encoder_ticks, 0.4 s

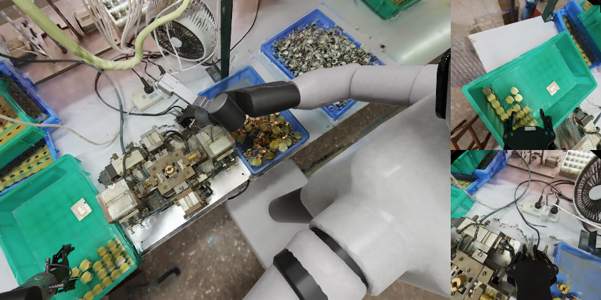R joints 49 -8 -74 -72 86 33 -63, 466 213 76, 60 28 -75, 41 -91 -1, 21. L joints 37 61 -47 -77 -136 54 63, 246 684 77, 24 11 -96, 89 -41 18, 70. Camera 110 279 736, 26 -17 -95, -55 -83 0
2601,1953,1206,1229,3028,2428,1329,21,2466,2743,1516,1169,499,2662,2763,70

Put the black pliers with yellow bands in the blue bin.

2636,2035,1238,1126,3072,2515,1344,2,2466,2743,1516,1169,499,2662,2763,70
